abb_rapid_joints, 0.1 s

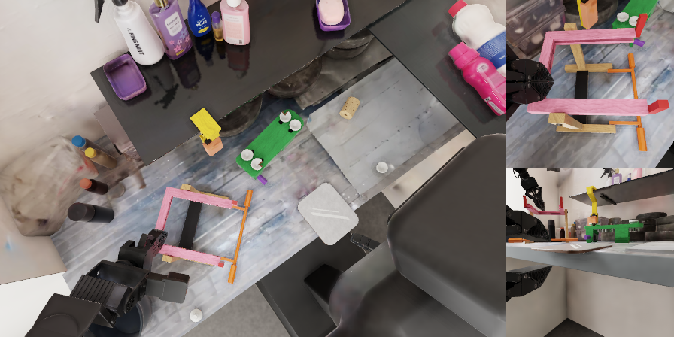R joints 15 -21 98 -51 -157 -39 93, -8 -109 -3, 87 48 -14, -12 -7 -99, 37. L joints 95 80 69 -118 -27 -22 -35, 317 350 191, 29 -30 -91, -63 66 -42, 0. Camera 188 155 950, 18 -12 -98, -56 -83 0
T_ROB_R: MoveAbsJ [14.6,-21.4,98.3,-50.8,-156.5,-38.6,92.7], vmax, fine, tool0;
T_ROB_R: g_MoveTo 37.2;
T_ROB_L: MoveAbsJ [94.8,79.8,68.7,-118.0,-26.6,-22.3,-34.5], vmax, fine, tool0;
T_ROB_L: g_MoveTo 0.0;

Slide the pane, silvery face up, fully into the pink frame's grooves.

T_ROB_R: MoveAbsJ [13.5,-21.9,98.4,-53.2,-156.1,-39.8,91.0], vmax, fine, tool0;
